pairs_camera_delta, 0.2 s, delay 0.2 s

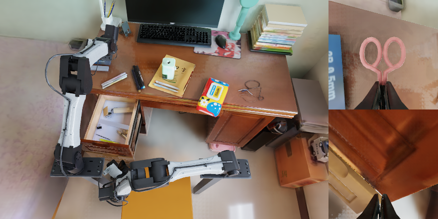R -223 284 1021, -18 -55 82, 78 -58 -22, 5. L -336 -322 1061, -47 -18 87, 19 -98 -10, 7. Camera 824, 1 -50 -87

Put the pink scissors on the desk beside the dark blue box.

R: position x=-7 y=-13 z=+5 rotation rx=+4.5 ry=+0.2 rz=+1.7 grip=-1 | L: position x=-10 y=+4 z=+28 rotation rx=-0.2 ry=-3.0 rz=-4.3 grip=-5
